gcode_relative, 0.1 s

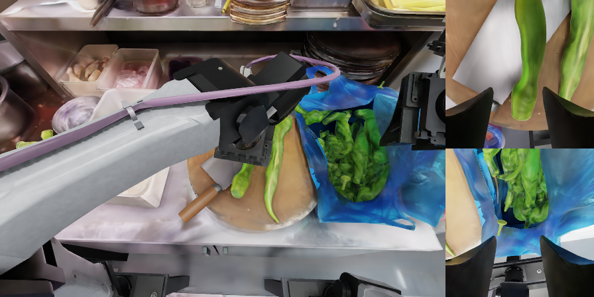R 254 -305 281, 49 -9 -86, -15 -99 2, 50. L 274 -33 184, 47 -9 -88, -20 -98 0, 56. Camera 53 -6 564, 53 4 -84, 3 -100 -2

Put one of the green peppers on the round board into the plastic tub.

T1 G91 G1 X0.0 Y0.0 Z0.0 A0.0 B0.0 C0.0 S50.3
T2 G91 G1 X0.3 Y-2.1 Z-0.7 A0.0 B-0.3 C0.0 S56.0
